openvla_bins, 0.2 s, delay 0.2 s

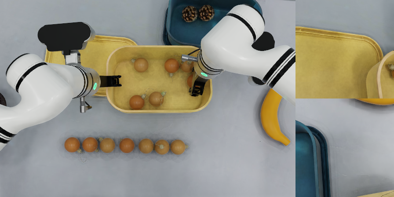R 113 -44 817, -4 15 99, -17 97 -16, 45. L -90 -39 804, 21 -5 98, 98 -4 -21, 4. Camera 857, 4 -26 -96

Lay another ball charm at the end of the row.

128 128 129 129 127 128 63 128 128 128 128 128 128 0
